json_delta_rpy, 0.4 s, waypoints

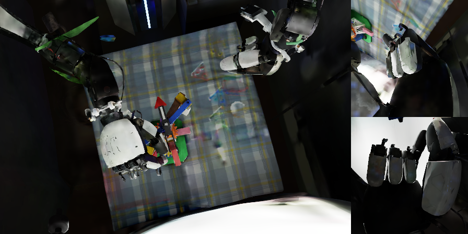R 576 -57 242, 33 90 -28, -92 23 -32, 4, tips 40 88 68, 40 58 73, 22 77 8, 37 76 -6, 51 75 -20. L 385 157 161, 40 -83 -39, -7 40 -91, 43, tips 44 -104 69, 42 -35 71, 27 -70 9, 41 -69 -5, 55 -66 -17. Camera 666 -52 1104, -19 5 -98, 23 97 0

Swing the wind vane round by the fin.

{"right": {"position": {"x": 0.6, "y": -6.3, "z": 4.0}, "rotation": {"roll": 0.2, "pitch": 0.1, "yaw": 0.4}, "grip": 0.02, "thumb": {"thumb_x": -0.1, "thumb_y": 0.9, "thumb_z": 0.4}, "index": {"index_x": 0.1, "index_y": -0.7, "index_z": 0.3}}, "left": {"position": {"x": 0.6, "y": -1.0, "z": 0.3}, "grip": 0.51, "thumb": {"thumb_x": 0.1, "thumb_y": 0.8, "thumb_z": -0.1}, "index": {"index_x": 0.0, "index_y": -0.5, "index_z": -0.1}}}
